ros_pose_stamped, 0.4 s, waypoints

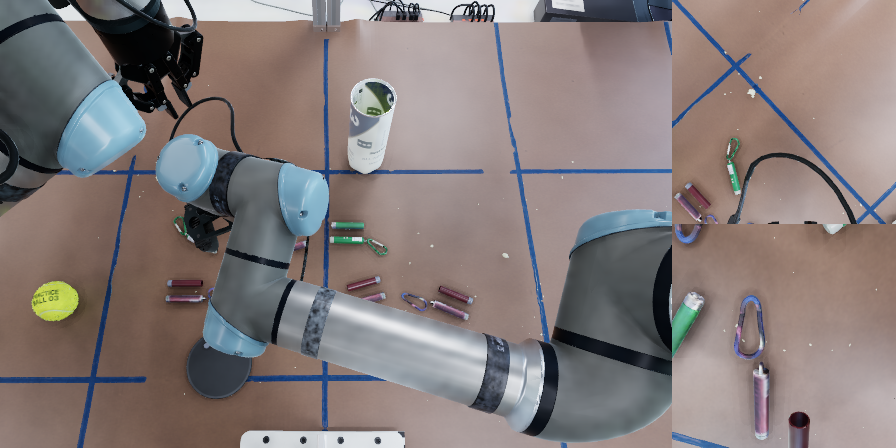R 465 57 60, 12 -30 -95, 93 36 0, 12. L 553 189 297, -1 0 -100, 73 -69 0, 22. Camera 186 -20 795, 35 -1 -94, -2 -100 1
right_pose: {position: {x: 0.4648, y: 0.0573, z: 0.0602}, orientation: {x: 0.560, y: 0.812, z: -0.091, w: 0.134}}
right_gripper: {position: 0.0116}
left_pose: {position: {x: 0.5527, y: 0.1891, z: 0.2973}, orientation: {x: 0.918, y: 0.395, z: -0.004, w: 0.000}}
left_gripper: {position: 0.0222}

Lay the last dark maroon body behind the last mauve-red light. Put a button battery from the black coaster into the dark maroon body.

right_pose: {position: {x: 0.4658, y: 0.0600, z: 0.0552}, orientation: {x: 0.555, y: 0.808, z: -0.111, w: 0.161}}
right_gripper: {position: 0.0000}
left_pose: {position: {x: 0.5573, y: 0.1930, z: 0.2997}, orientation: {x: 0.920, y: 0.393, z: -0.004, w: 0.000}}
left_gripper: {position: 0.0227}
